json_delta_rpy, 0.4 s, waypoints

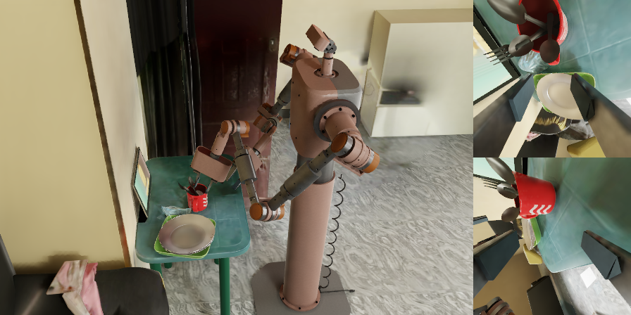R 353 -19 86, 67 51 -54, -43 -33 -84, 76. L 482 101 165, 35 -2 -94, -85 42 -32, 45. Camera 499 1557 1298, -9 -82 -56, -99 11 0

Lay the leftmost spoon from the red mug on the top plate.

{"right": {"position": {"x": -2.7, "y": -7.8, "z": 0.1}, "rotation": {"roll": 0.7, "pitch": -1.4, "yaw": -0.5}, "grip": 1.00}, "left": {"position": {"x": -8.1, "y": -35.7, "z": -7.5}, "rotation": {"roll": 0.2, "pitch": 0.8, "yaw": 0.5}, "grip": 0.59}}
